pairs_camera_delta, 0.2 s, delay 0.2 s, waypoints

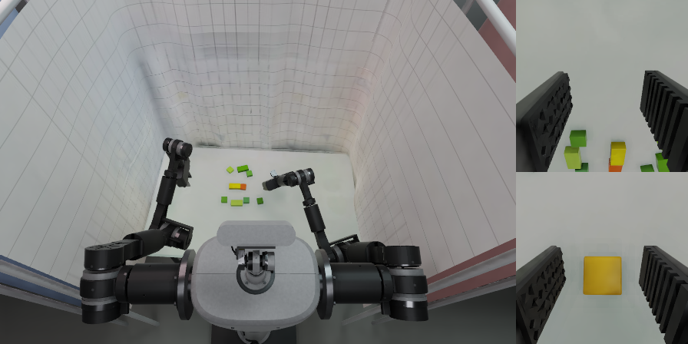R 73 49 1510, -23 6 97, 91 -35 23, 45. L -330 39 1429, 7 51 85, 0 -86 52, 41. Camera 1357, 2 -53 -85

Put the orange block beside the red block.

R: position x=+2 y=+13 z=+18 rotation rx=-0.2 ry=+0.1 rz=-0.1 | L: position x=+1 y=+1 z=+0 rotation rx=+0.2 ry=+0.4 rz=+0.3 grip=+1
